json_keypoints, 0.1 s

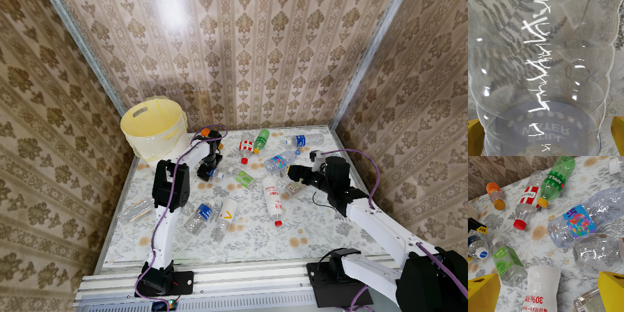R 342 -219 179, 78 38 -49, 14 -88 -46, 73. L 469 153 28, 15 8 -99, 87 -49 9, 88. Camera -78 39 823, 62 -1 -78, -5 -100 -3
{"right": {"points": [247.6, -264.9, 238.1, 335.1, -178.4, 200.7, 348.1, -259.5, 158.1]}, "left": {"points": [450.6, 143.8, 146.7, 515.9, 126.9, 33.6, 421.7, 179.6, 23.3]}}

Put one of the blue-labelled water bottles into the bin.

{"right": {"points": [239.1, -253.0, 268.9, 313.7, -151.4, 243.3, 329.7, -220.2, 183.7]}, "left": {"points": [448.7, 145.6, 137.8, 495.2, 135.8, 22.5, 436.6, 169.7, 16.1]}}
